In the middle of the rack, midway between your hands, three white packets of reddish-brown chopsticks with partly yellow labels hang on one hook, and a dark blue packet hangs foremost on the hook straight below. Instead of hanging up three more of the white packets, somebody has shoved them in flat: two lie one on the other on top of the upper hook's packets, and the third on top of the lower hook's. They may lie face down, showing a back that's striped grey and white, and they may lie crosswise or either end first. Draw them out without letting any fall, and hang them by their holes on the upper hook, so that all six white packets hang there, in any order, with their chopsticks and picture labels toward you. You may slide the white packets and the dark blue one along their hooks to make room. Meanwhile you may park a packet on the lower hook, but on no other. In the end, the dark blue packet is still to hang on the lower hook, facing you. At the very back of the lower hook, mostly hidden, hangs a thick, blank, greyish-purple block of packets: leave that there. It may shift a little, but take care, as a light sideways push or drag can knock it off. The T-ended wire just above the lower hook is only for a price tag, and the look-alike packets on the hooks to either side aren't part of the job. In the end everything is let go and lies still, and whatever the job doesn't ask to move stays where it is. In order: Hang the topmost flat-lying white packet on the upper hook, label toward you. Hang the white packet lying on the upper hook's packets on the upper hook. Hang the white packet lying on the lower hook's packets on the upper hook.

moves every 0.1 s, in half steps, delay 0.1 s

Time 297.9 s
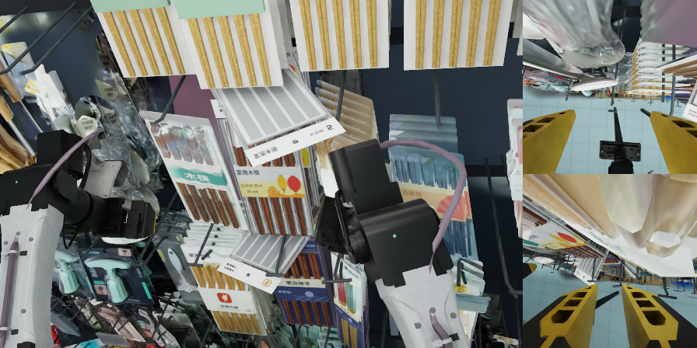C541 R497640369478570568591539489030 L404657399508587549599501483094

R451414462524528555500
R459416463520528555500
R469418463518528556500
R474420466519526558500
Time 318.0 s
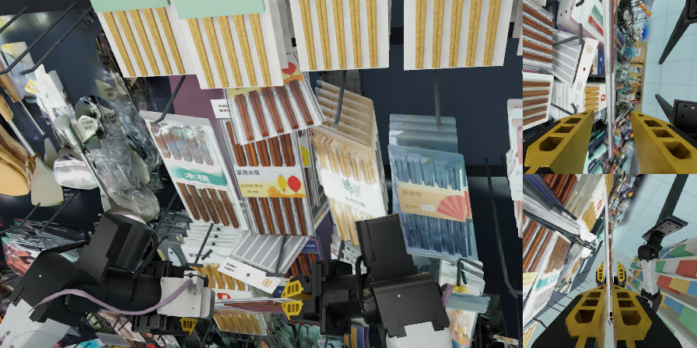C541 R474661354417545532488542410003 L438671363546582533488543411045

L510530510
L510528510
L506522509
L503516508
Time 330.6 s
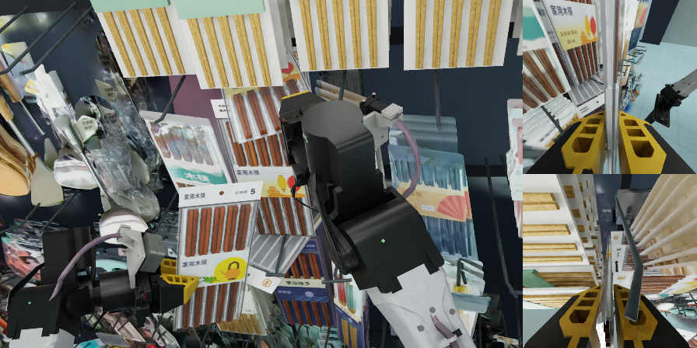C541 R488596385477502597501600498009 L443655365591530530532496405009

R498496498 L501490496503504495492
R497496496 L501490496501502496492
R497496496 L501490496501502496492
R497496496 L501490496501504496492
R497496496 L501490496503504495492
R497496496 L501490496503504495492
R497496496 L501490496501502496492
R490496479 L501490496501504496492
R485494462502496502492 L501490496501504496492
R480492436502496500492 L501490496503504495492
R482492420502496500492 L501490496501502496492
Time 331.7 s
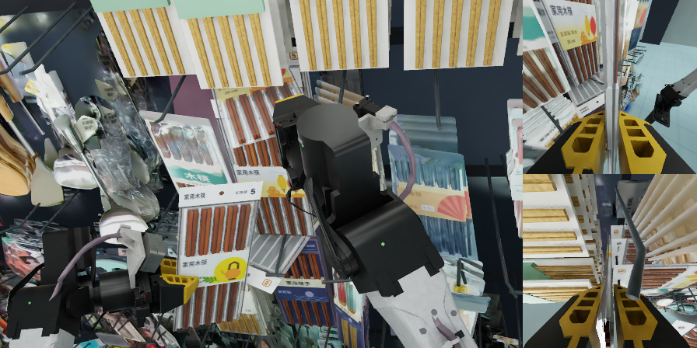C541 R484596381472503596501600498009 L443655365591530530532496405009

R489492415502498502492 L501490496501502496492
R497492417502502502492 L501490496501504496492
R503494426502504502492 L501490496503504495492
R506494434502506502492 L501490496503504495492
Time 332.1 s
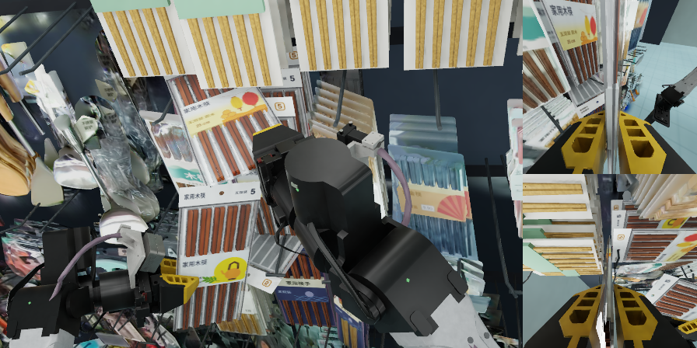C541 R478595367463503593502600498009 L443655365591530530532496405009

R510494443500508502492 L501490496501502496492
R509494448500508502492 L501490496501502496492
R505492448501504504492 L512488490498508490492
R501492447501500506492 L524484486496512487492
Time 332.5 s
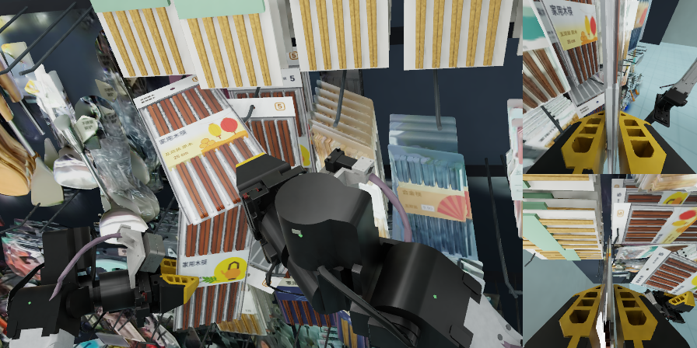C541 R473595355456503590504600498009 L443655365591530530532496405009

R496494444501494508492 L534486476489516482492
R490498443501488508492 L539486469482518479492
R495502458501494506492 L531490470478514482492
R483514460504488501492 L535488467472516481492
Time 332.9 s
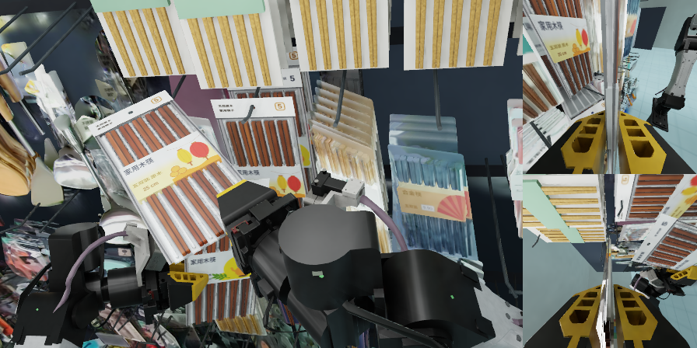C541 R469593343444500583500600500009 L448653364594523523525496403009

R471520454508482499492 L541486466472518479492
R466524459509482492492 L533490470472516483492
R461532464518480487492 L537492469466516482492
R457536467524476488492 L543486470468518479492
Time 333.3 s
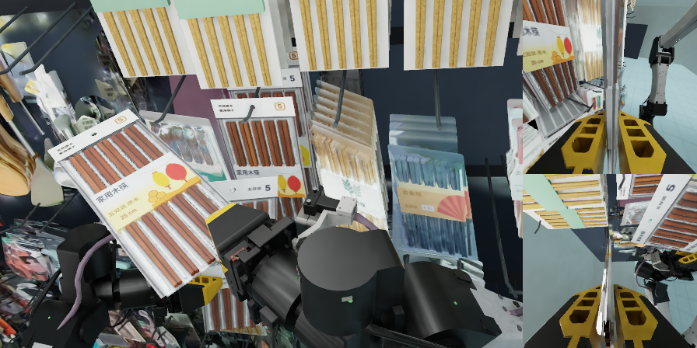C541 R465594336435496576496600502009 L454650360598514512514488402009

R456542467534470486492 L549484465464520478492
R454542468542466484492 L546486471460518481492
R457544473548466485492 L540486485458514483492
R461544475551464489492 L534484496461512485492
